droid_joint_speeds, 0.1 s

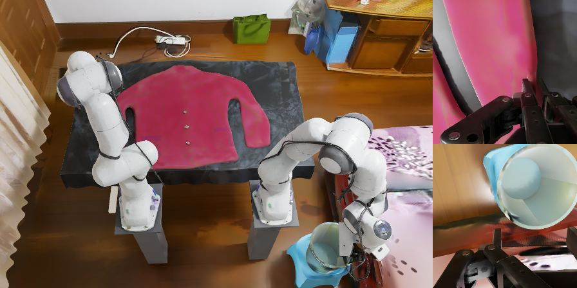R joints -133 18 3 -149 18 163 -49, -260 -623 1, 11 -3 -99, 98 -16 11, 70. L joints 29 23 -4 -123 -9 136 45, 484 496 62, -11 -20 -97, 25 94 -22, 9. Camera -720 10 1599, 54 -4 -84, -5 -100 1

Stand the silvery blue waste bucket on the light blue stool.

[0.00, 0.00, 0.00, 0.00, 0.00, 0.00, 0.00, 0.21, 0.02, 0.06, 0.00, 0.02, -0.02, 0.05, 0.06, 1.00]
